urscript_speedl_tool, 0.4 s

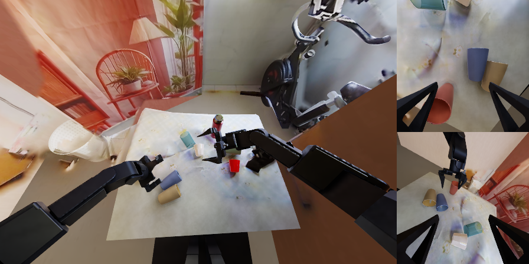R 18 499 210, -93 36 -6, -22 -42 88, 98. L -208 626 131, 28 94 18, 59 -2 -81, 100. Base. Camera 760, 0 87 50, 100 0 0

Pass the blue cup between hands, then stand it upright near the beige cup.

speedl(in_tool([0.036, -0.014, 0.054, -0.02, 0.61, 0.36]), a=5) # right
rq_move(0) # right
speedl(in_tool([0.127, 0.060, 0.053, -0.12, -0.66, 0.05]), a=5) # left
rq_move(0) # left
set_base([0.000, 0.000, 0.000])
